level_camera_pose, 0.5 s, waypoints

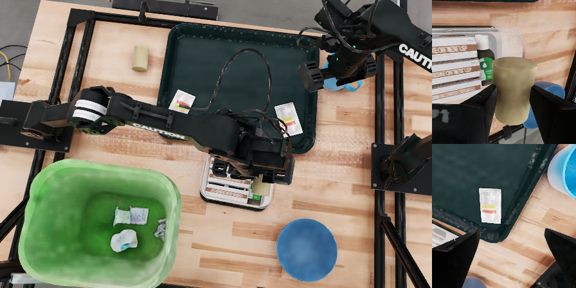R 279 795 351, -11 99 -11, 95 14 28, 74. L 117 817 131, 40 90 -17, 89 -43 -18, 33. Camera 953, 1 97 25, 100 -1 0
R570699338489599489595514528074 L529704283540590483589457482033

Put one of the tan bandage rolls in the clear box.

L529711283539591483589458482022
